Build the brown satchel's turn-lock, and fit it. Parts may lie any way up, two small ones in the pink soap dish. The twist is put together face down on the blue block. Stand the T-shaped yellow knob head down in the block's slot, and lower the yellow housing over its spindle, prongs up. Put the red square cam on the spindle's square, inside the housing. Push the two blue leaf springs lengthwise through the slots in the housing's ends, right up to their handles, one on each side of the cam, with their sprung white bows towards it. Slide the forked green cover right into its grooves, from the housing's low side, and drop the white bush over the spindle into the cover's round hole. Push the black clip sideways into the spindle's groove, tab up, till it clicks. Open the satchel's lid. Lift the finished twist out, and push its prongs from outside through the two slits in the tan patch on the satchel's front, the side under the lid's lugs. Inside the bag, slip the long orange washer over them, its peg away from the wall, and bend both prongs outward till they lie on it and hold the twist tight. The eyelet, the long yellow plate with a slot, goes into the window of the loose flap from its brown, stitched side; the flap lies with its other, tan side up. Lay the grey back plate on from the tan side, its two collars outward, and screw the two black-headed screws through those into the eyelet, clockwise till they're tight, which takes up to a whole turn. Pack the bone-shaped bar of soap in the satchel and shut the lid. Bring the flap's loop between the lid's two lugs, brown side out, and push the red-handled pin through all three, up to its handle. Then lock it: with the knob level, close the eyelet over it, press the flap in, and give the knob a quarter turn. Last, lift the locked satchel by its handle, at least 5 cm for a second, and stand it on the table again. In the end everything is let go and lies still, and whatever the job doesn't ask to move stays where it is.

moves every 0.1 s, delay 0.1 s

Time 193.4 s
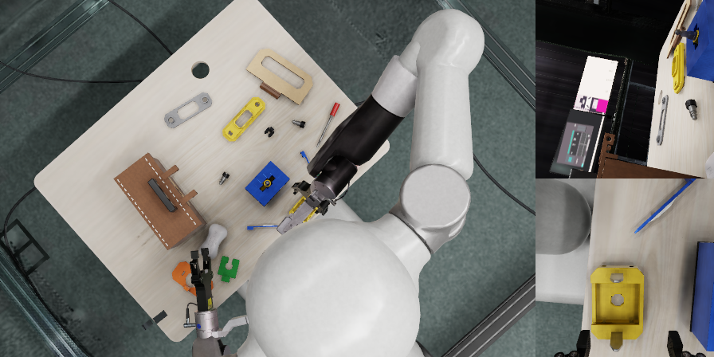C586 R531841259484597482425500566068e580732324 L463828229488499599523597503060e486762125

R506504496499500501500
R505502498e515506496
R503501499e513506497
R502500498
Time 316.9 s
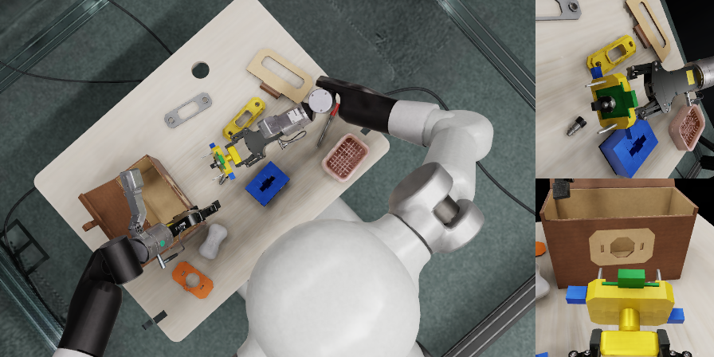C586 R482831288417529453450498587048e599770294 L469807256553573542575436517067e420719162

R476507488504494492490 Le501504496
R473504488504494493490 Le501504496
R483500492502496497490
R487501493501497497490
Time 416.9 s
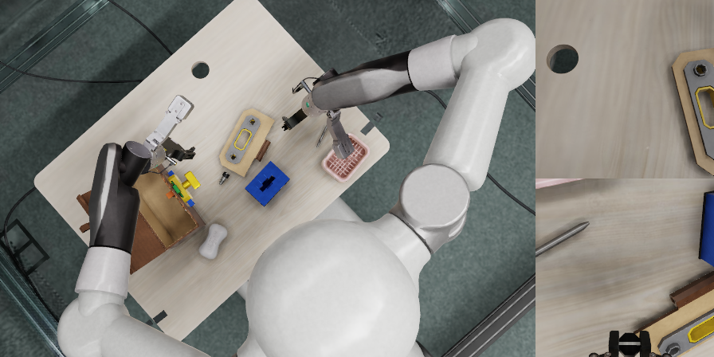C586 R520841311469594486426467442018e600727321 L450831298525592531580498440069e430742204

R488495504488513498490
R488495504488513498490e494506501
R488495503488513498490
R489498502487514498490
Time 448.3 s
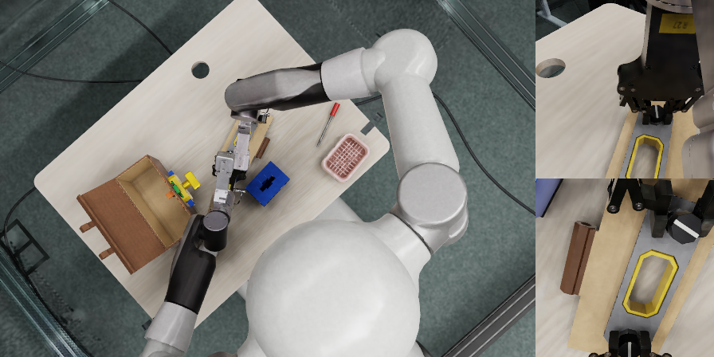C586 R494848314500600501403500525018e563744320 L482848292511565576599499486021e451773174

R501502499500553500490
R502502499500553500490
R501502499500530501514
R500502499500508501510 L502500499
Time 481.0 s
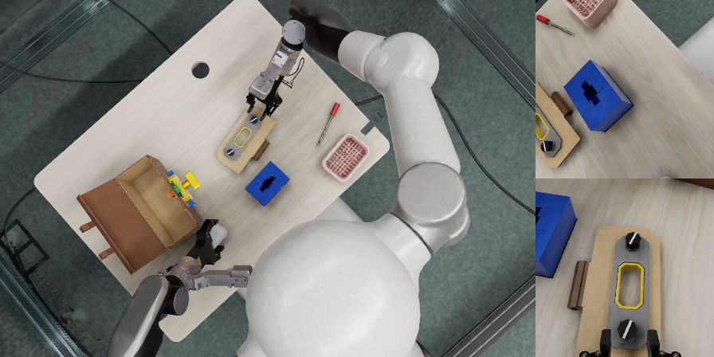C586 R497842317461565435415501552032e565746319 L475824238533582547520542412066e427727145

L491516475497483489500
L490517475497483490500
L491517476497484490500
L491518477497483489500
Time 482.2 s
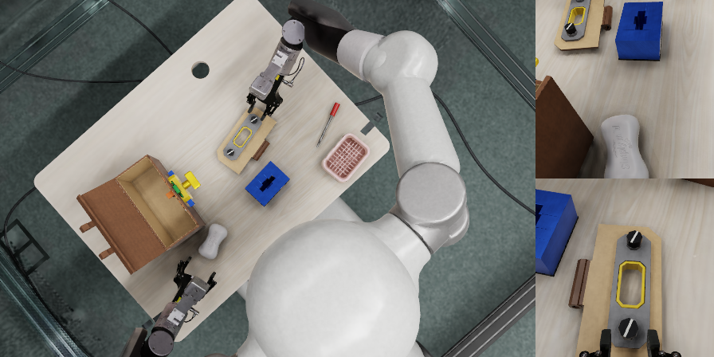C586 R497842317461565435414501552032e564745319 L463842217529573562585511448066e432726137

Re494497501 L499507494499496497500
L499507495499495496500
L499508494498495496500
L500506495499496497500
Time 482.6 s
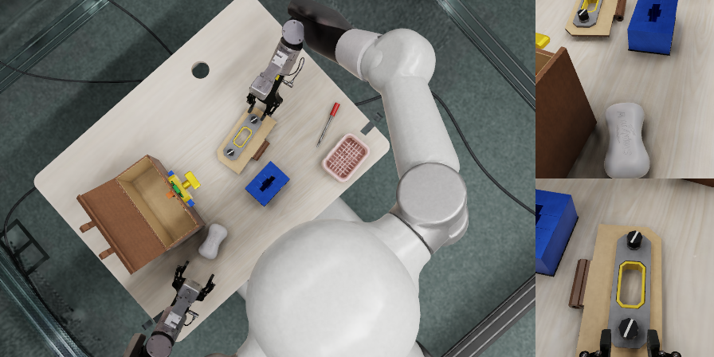C586 R497842317461565435414501552032e563744319 L461844215527573563589506455066e432727137

L500506494499496497500
L500507494499496496500
L500506496499497497500
L502503497
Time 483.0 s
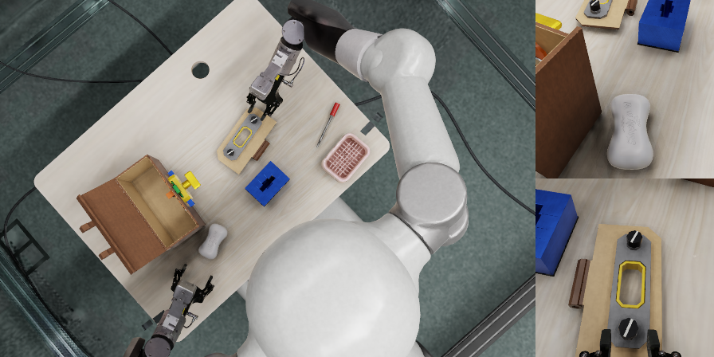C586 R497842317461565435414501552032e563744319 L460846213527573563592501460066e432728138

L503501499
L502501499
L502501499
L502501499
L502501499
L502501499
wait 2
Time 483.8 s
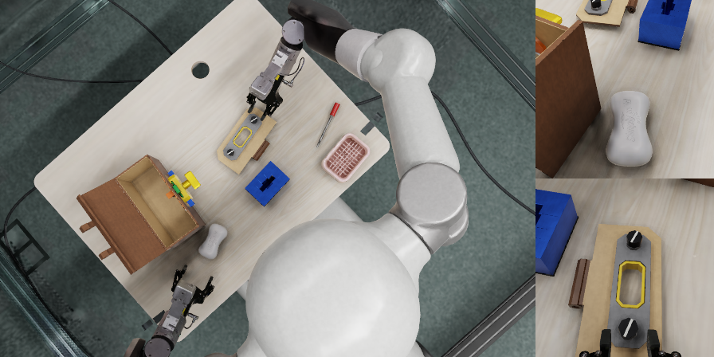C586 R497842317461565435414501552032e563744319 L460847213527573563592500461066e432729138

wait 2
L505500512500501500500
L510501523500503500500
L511500529501503500500
L508500525501502500500
L506500519
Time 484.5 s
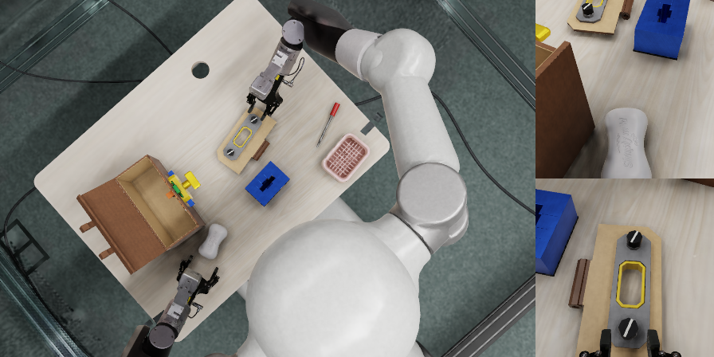C586 R497842317461565435414501552032e563744319 L464848220529573562591500458066e431732141

L504502515
L503504512500501500500
L502505510
L500503508
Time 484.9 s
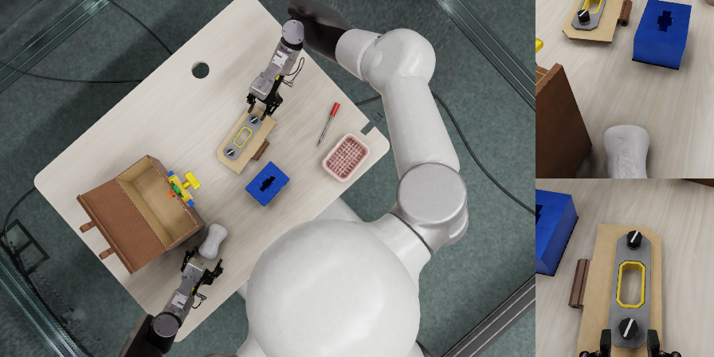C586 R497842317461565435414501552032e563744319 L466849225530573562590499457066e430735144

L500503506
L499504506
L500505507
L501505506
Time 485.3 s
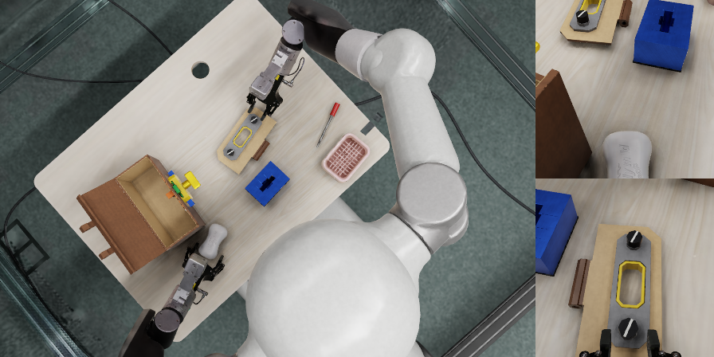C586 R497842317461565435414501552032e563744319 L467851227530573561590499456066e430737146

L501503504
L499501502500500501460
L498501501500500501460
L499500501500500500460
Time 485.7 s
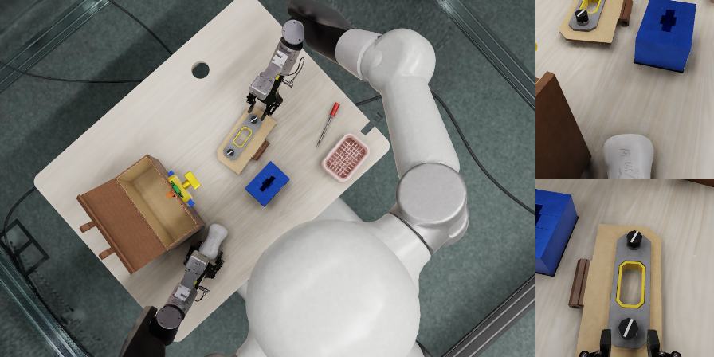C586 R497842317461565435414501552032e563744319 L467852228530573561590500456053e430738147

L499500501500500500460
L499500500500500500460
L499500500500500501460
hold
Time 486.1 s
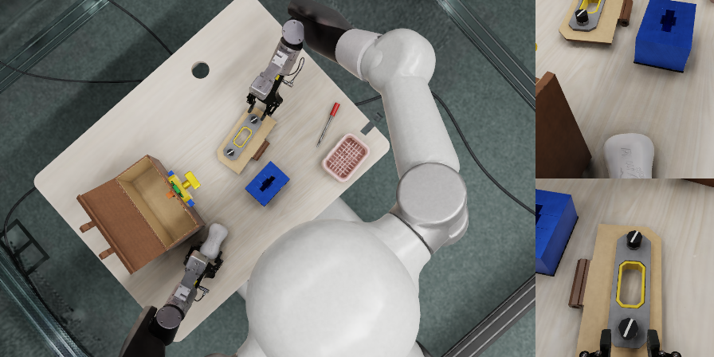C586 R497842317461565435414501552032e563744319 L467852228530573561590499456051e430738147

hold
hold
hold
L499489500
L499478500
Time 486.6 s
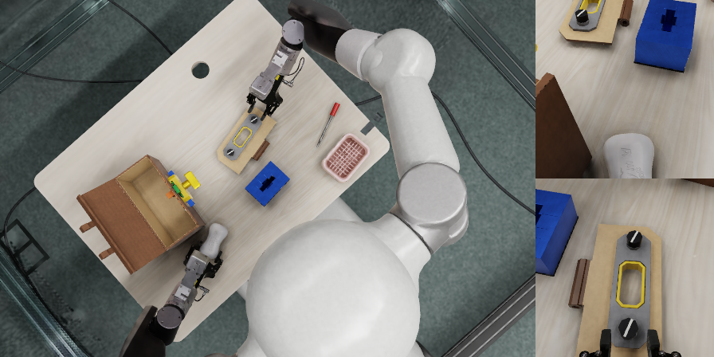C586 R497842317461565435414501552032e563744319 L467852228530573561590500456051e430737146

L506467497497504498490
L514462493493508495490
L517460494491510495490
L516462495490511495490
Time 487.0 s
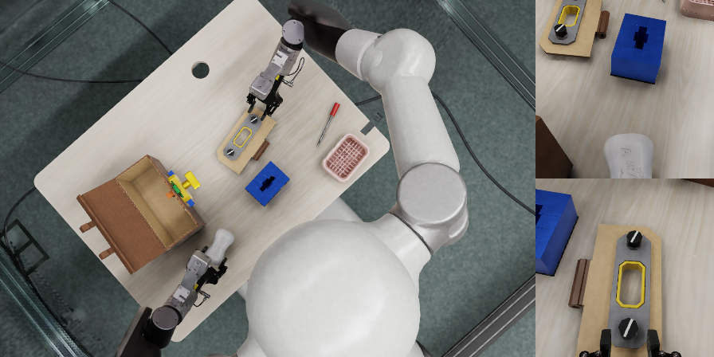C586 R497842317461565435414501552032e563744319 L473840224538576552586491449051e430730142

L513461499490512496490
L509460503490513497490
L502458509490513500490
L496458514491514502490
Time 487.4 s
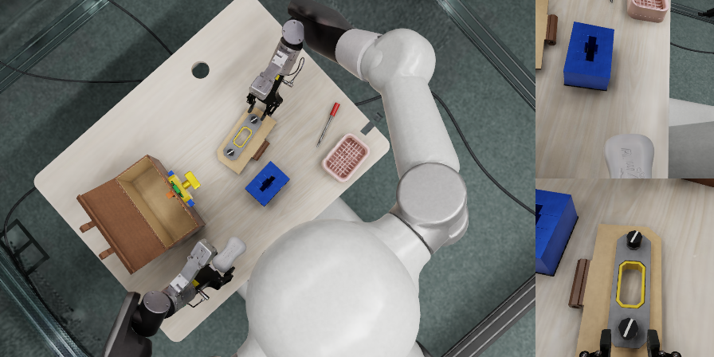C586 R497842317461565435414501552032e563744319 L478825222551581530575476438051e429724142

L490461521492514505490
L483465524492513508490
L477469526494511511490
L472473527495510514490e488500536
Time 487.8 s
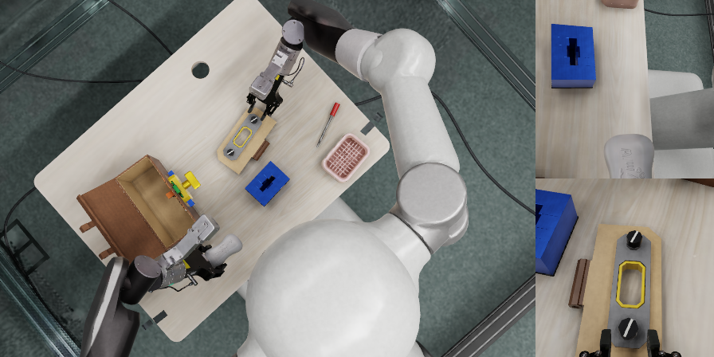C586 R497842317461565435414501552032e563744319 L474811227548588508564471429051e424724152

L470478525496508515490e489496535
L472481525498507514490
L480488516499504510490
L480489515499503511490
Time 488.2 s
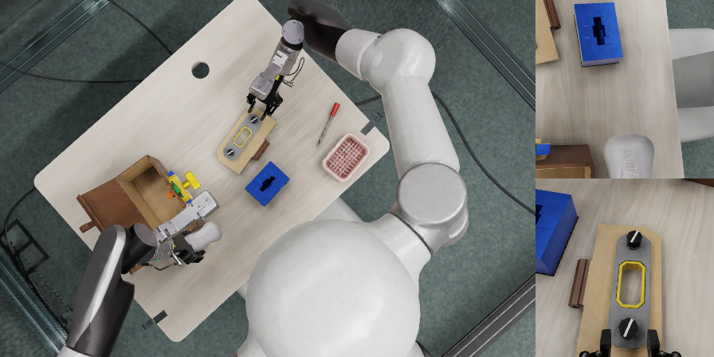C586 R497842317461565435414501552032e563744319 L462804235530595498561479424051e420721165

L473488515497504514490e495476529
L479489515499503511490e496475526
L478492514499503511490
L477496513499502512490
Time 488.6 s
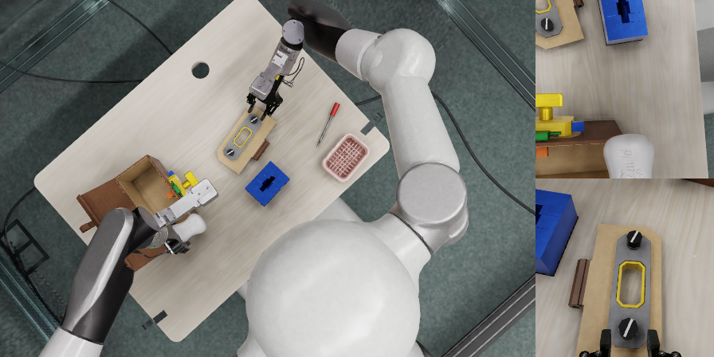C586 R497842317461565435414501552032e563744319 L454800240514599494561486422051e418715174

L479495514499502512490
L489497508499501506490e501482516
L491500506500501505490e501482514
L487502507500501507490
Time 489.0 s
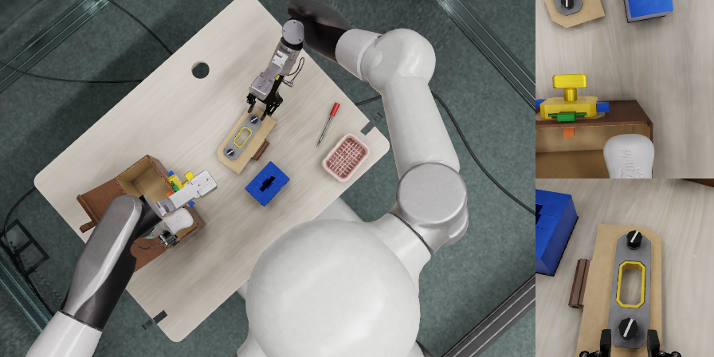C586 R497842317461565435414501552032e563744319 L447800244502600492561493421051e418709181

L489503506500501506490
L491502506500501505490
L492502504500500504490e502491510
L493502505500500503490e502490510
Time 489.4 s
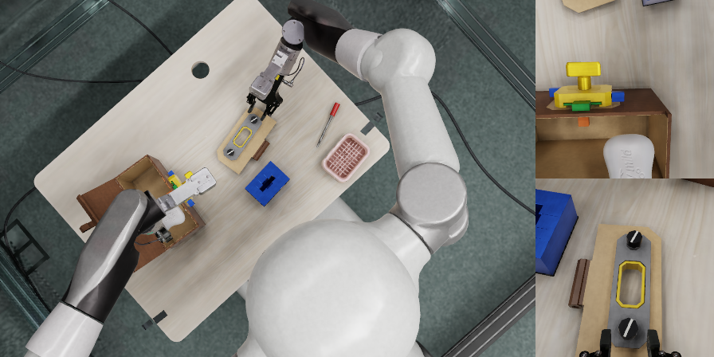C586 R497842317461565435414501552032e563744319 L443801246494600492561497421051e418707185

L492501505500501504490
L493501505500501504490
L495501504
L497500502
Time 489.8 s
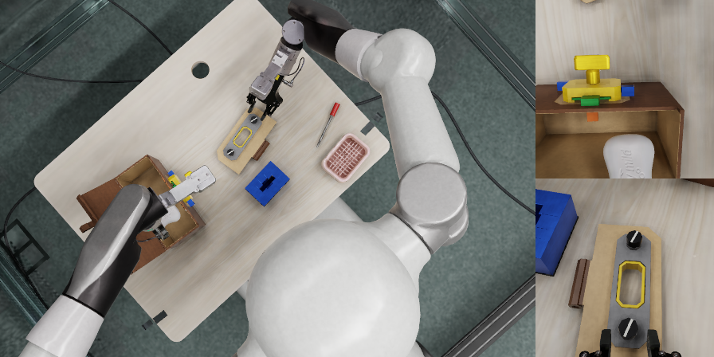C586 R497842317461565435414501552032e563744319 L441802247490599491560499420051e419705188

L499499501
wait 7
L499510501
L499520501499501500490
L501531499
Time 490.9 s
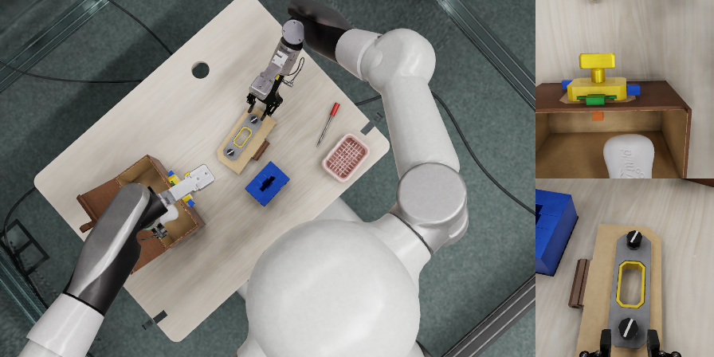C586 R497842317461565435414501552032e563744319 L440804248489599492560500420051e419706188

L502536499
L502524497
L502524497
L501532500
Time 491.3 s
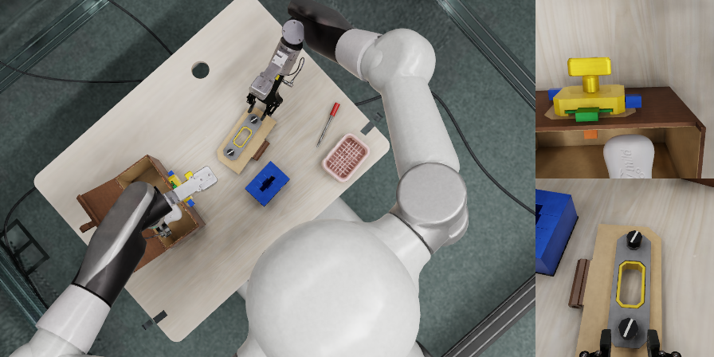C586 R497842317461565435414501552032e563744319 L440815248489599491559500420051e419712191

L503527498e502512509
L503525498e503511509
L499526500
L501527498
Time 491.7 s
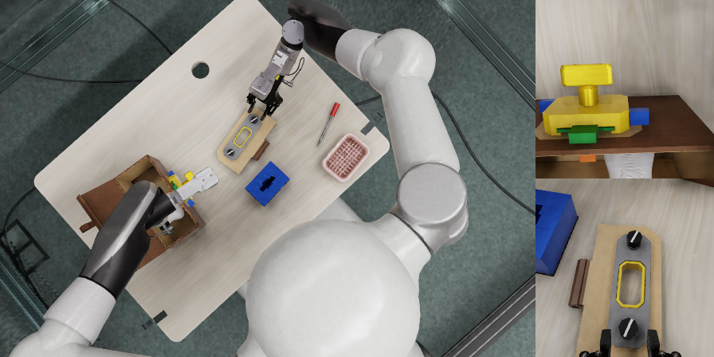C586 R497842317461565435414501552032e563744319 L440825248489599492559500420051e420718194

L502523498
L502518498
L502515498
L501512499
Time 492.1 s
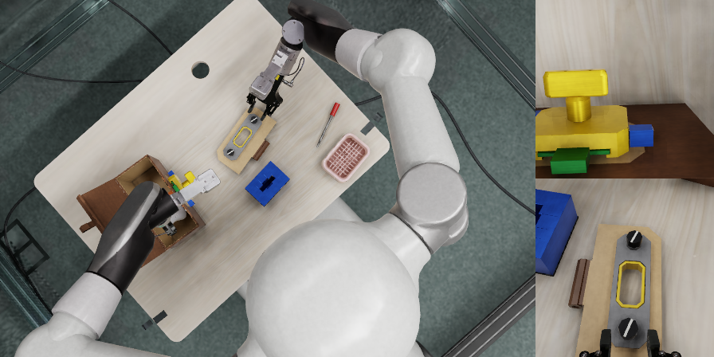C586 R497842317461565435414501552032e563744319 L440834248489599491560499420051e421723195

L501510500
L501509500e502501507
L501509500e502500507
L499508500
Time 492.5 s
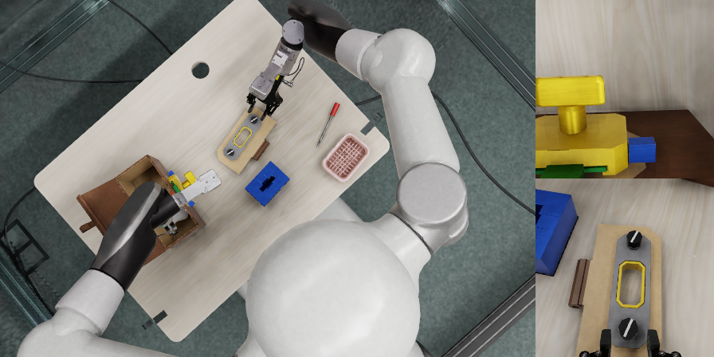C586 R497842317461565435414501552032e563744319 L440837248489599491560499420051e421725197

L500507500
L501505499
L501503499
hold
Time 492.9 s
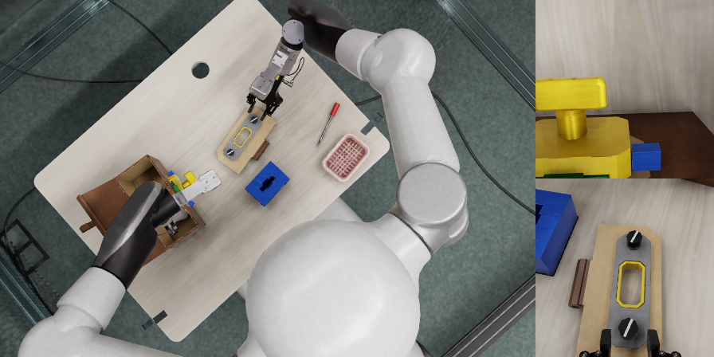C586 R497842317461565435414501552032e563744319 L440839248489599491559499420051e422725198

L501501499
hold
hold
L501501499
L501501499
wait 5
L501501499500500500514
L501501499500500500512
L501501499500500500510
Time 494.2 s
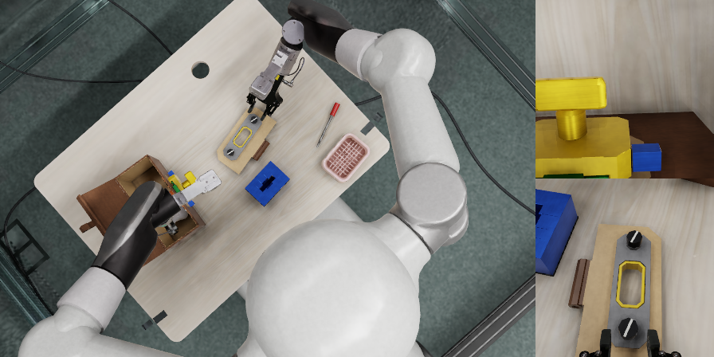C586 R497842317461565435414501552032e563744319 L440840248489599491559499420056e422725198

hold
hold
L499499501
L499499501
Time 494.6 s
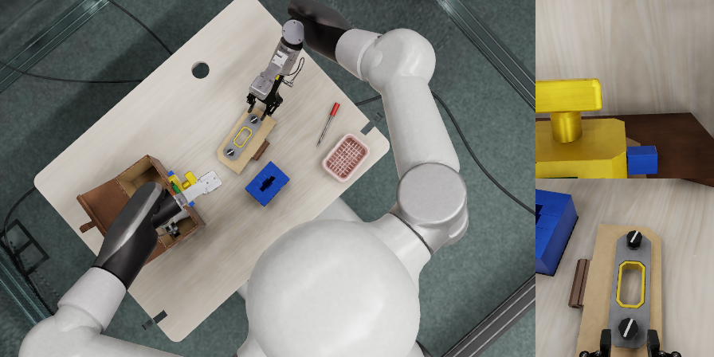C586 R497842317461565435414501552032e563744319 L440840247489599491559499420062e422725197

L499499501
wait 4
L499485501
L500470500
L499463501
L498464501
L498464501
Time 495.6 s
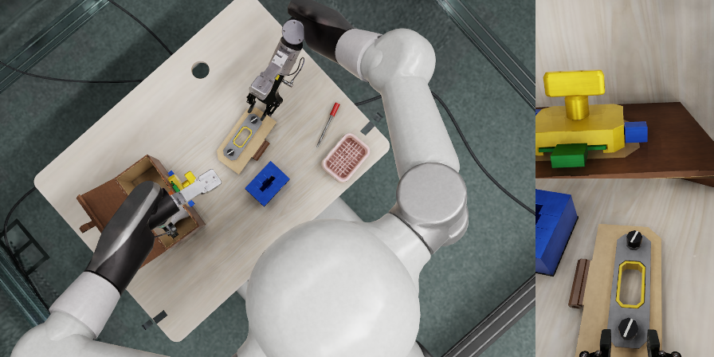C586 R497842317461565435414501552032e563744319 L441829247489599491559499419062e420718195

L498463500
L493458500503498498460
L487454499507497495460
L477462499512495492460
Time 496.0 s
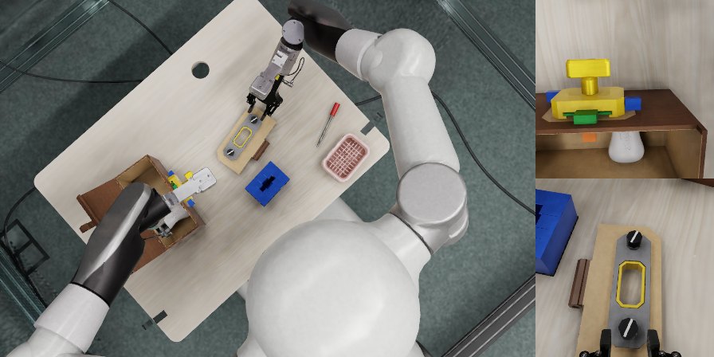C586 R497842317461565435414501552032e563744319 L439813247492599493560500420041e419709189

L472471497515494490469e499487439
L469478494515493489480e503496438
L468480494515493489494
L467484492515492488500
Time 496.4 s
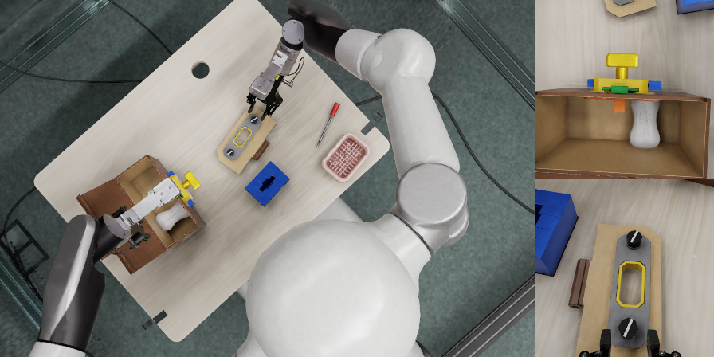C586 R497842317461565435414501552032e563744319 L430802247506599514565506425000e419704167

L466486491515492488500
L465489489514492488500
L464491487514493487500
L477497489508495492500
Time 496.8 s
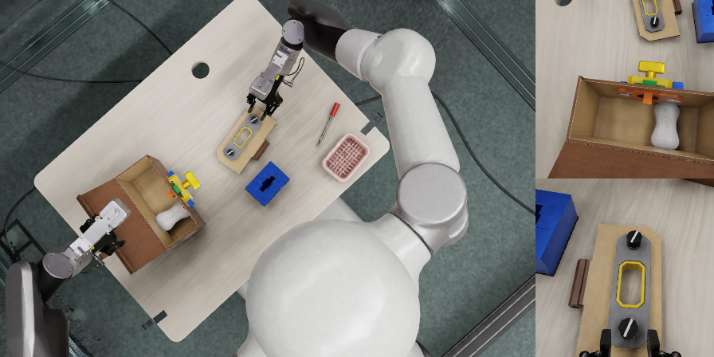C586 R497842317461565435414501552032e563744319 L417796244521591536573510432000e424708150

L476500487507495493500
L474498487510495489500
L474501486507495492500
L475504487507496492500
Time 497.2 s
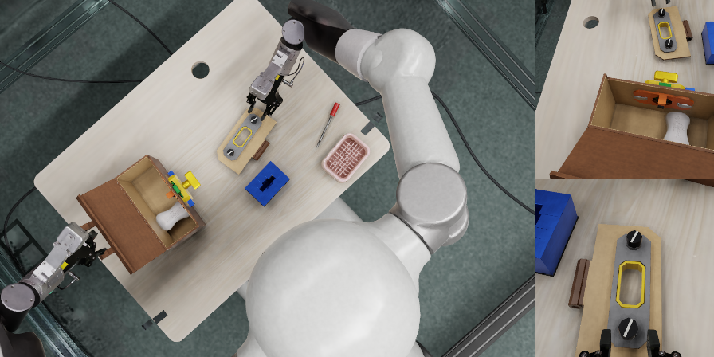C586 R497842317461565435414501552032e563744319 L407794240529582549578509439000e426710145

L473504486510495488500
L476507486506495491500
L481518493505496492500
L483524500508497490500
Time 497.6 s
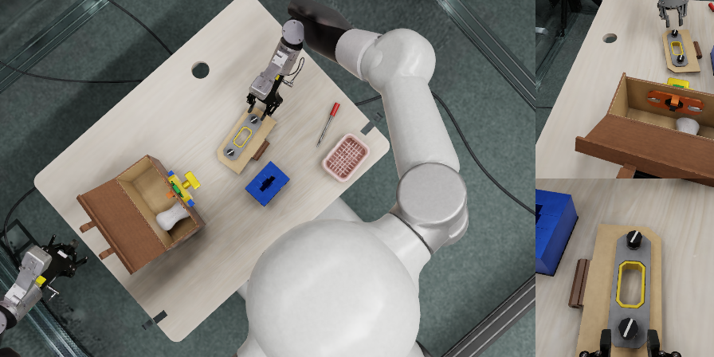C586 R497842317461565435414501552032e563744319 L398795236536571561583506445000e425712147

L488524496504498492500
L499523500500499497500
L505518508
L507517509
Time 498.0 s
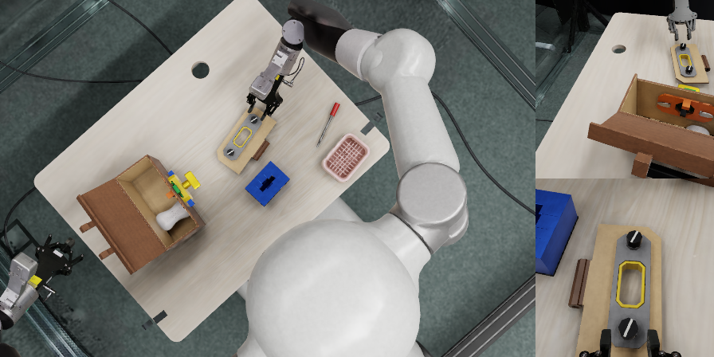C586 R497842317461565435414501552032e563744319 L394802237539564566585503447000e422717155

L506514506
L505512504
L504509504
L504508504
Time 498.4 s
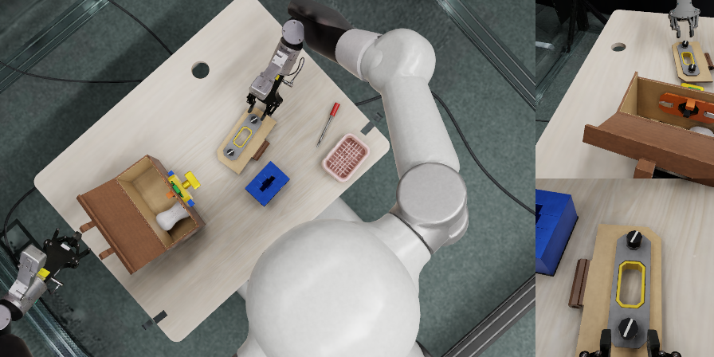C586 R497842317461565435414501552032e563744319 L396807240539564566585503447000e421719158

L503508503
L503508503
L503508503
L503505502
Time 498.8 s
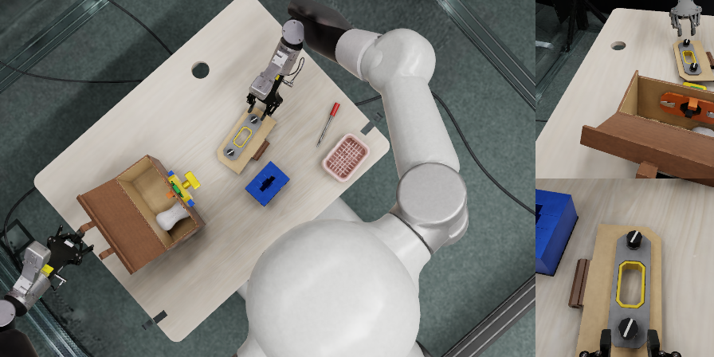C586 R497842317461565435414501552032e563744319 L397810242539564566585503447000e421720160

L502503500
L501502499
L501502499
L501502499
hold
L504492502
L507482505
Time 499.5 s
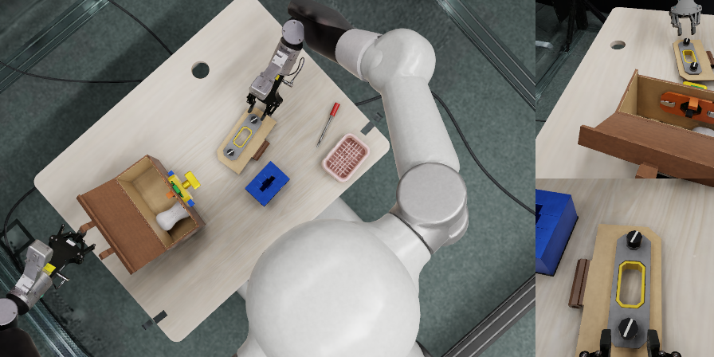C586 R497842317461565435414501552032e563744319 L398810242540564566585502447000e421720160

L510473509
L513470512501501501500
L519468517501502502500
L522469520501501503500
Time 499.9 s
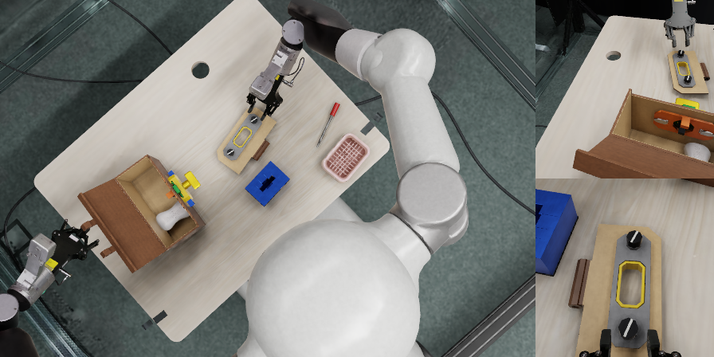C586 R497842317461565435414501552032e563744319 L403801246540565565584502446000e422715155

L525473521501501503500
L527478521501502502500
L519486515
L520490515501501502500
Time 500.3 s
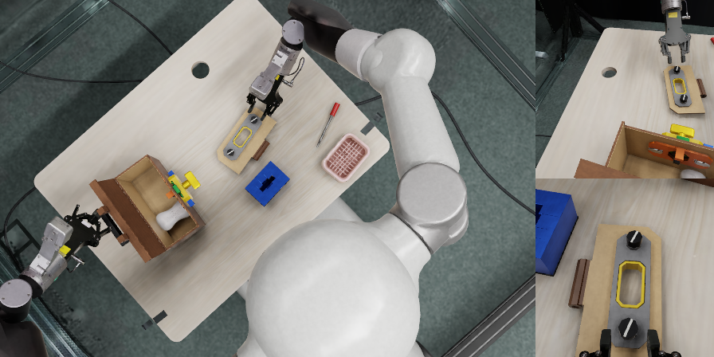C586 R497842317461565435414501552032e563744319 L413793254539566564583505445000e423712152

L524493518500501502500
L522493515
L522498516501502502500e499505504
L526501520e498506506
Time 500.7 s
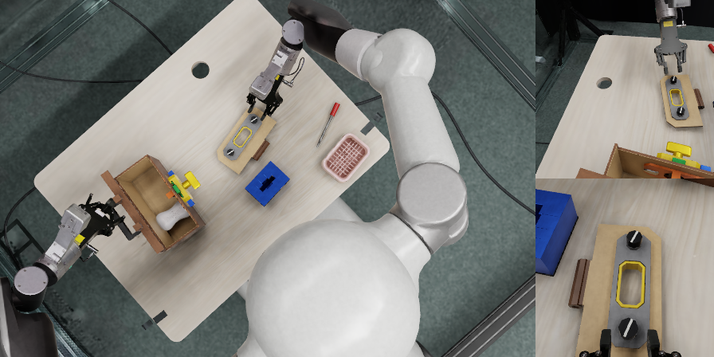C586 R497842317461565435414501552032e563744319 L420790260538567564582507444000e423711152

L524502515
L523505515500502501500
L525508519500502502500
L523507515
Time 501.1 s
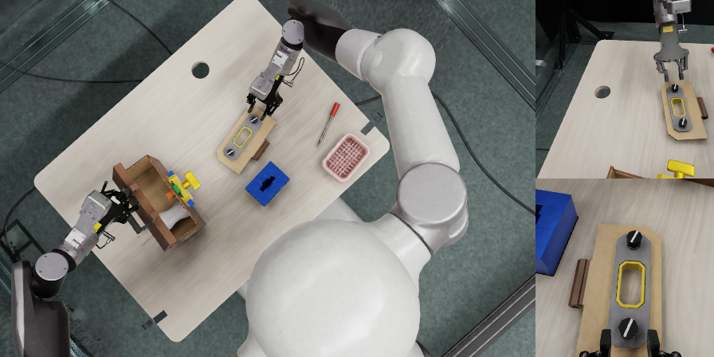C586 R497842317461565435414501552032e563744319 L429792267537567564582510443000e421713155

L522510514499502501500
L524514517
L523511513500502501500
L520516511
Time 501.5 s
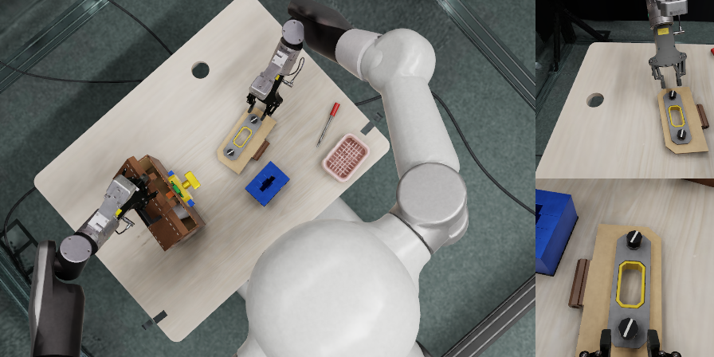C586 R497842317461565435414501552032e563744319 L438796274537568564580511442000e420714162

L520522513500501502500
L518519510
L514521507499502501500e500514512
L510524506e500516512
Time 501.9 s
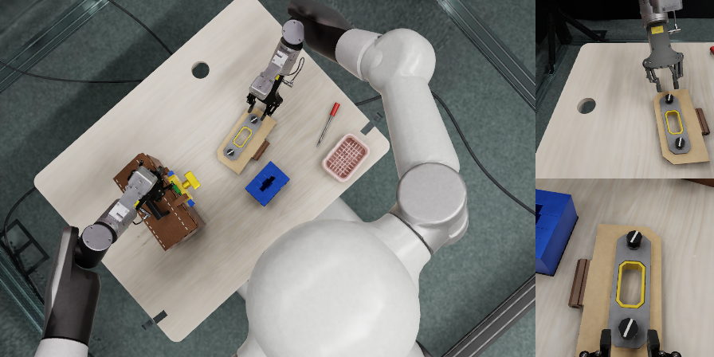C586 R497842317461565435414501552032e563744319 L444803278536568563579513440000e419717168

L511521505499501501500
L508517503
L505515502
L504515501
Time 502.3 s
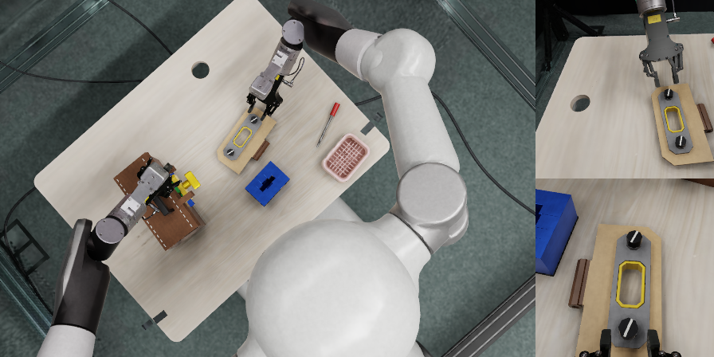C586 R497842317461565435414501552032e563744319 L447810280536569562579514440000e419722172

L503511501500501501500
L502509500
L502508500
L502508500
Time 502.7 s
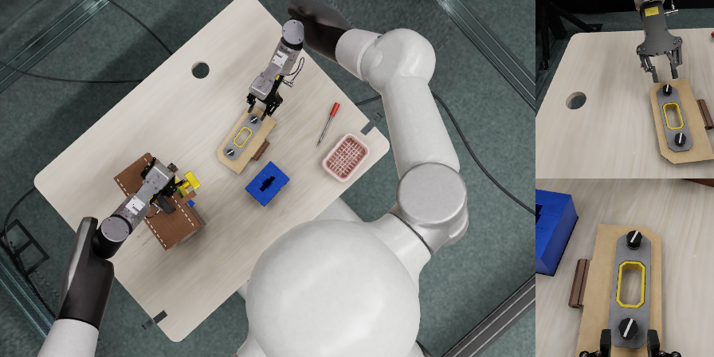C586 R497842317461565435414501552032e563744319 L448814281536570562578514439000e419724174

L502508500
L501508501
L501506500
L501503500
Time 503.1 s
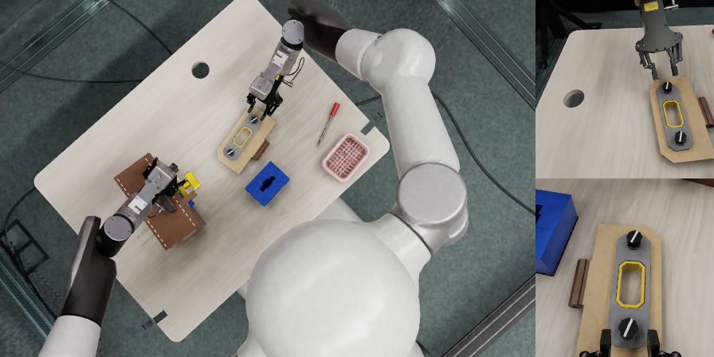C586 R497842317461565435414501552032e563744319 L449817281536569562578514439000e419725176

L500502499
L500502499
L500502499
L500502499
L500502499
L500502499
L500502498
L499502498
L499502498
L499502499
L499502498
L499502498
R494499498506501496500 L497492497
R489497495512502493500 L496483495
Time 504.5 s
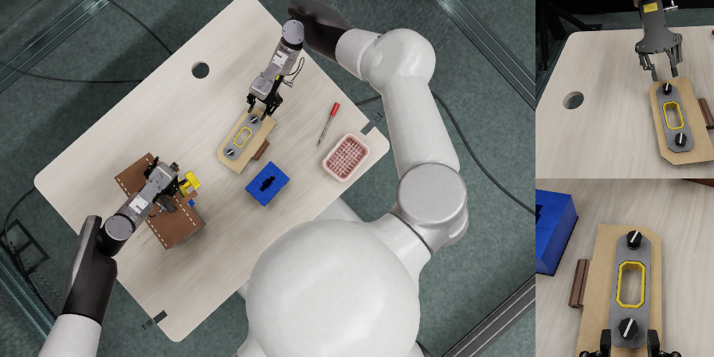C586 R497842317462567436415501552032e563743320 L449817281536569562578514439000e419725175

R487491493514502493500 L493477492
R489492495512502493500 L491477491
R491494495509501495500 L491481491
R491497495510501494500 L495488496
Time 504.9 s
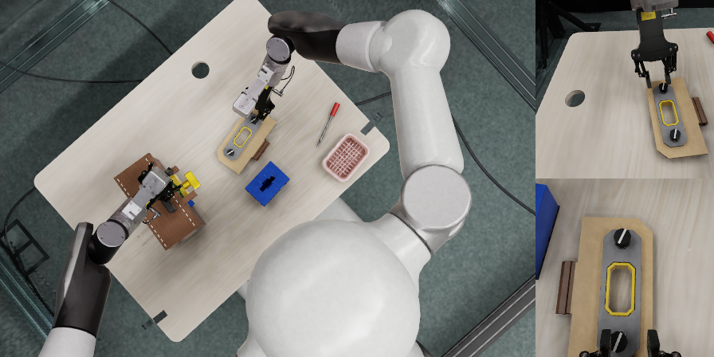C586 R493841315468581450417500555032e565732324 L447811277536570562578514439000e419721171

R491500495510501493500 L498494500
R490498494509500495500 L499496501
R492500495507500495500 L499497501
R493501495506500495500 L499497501
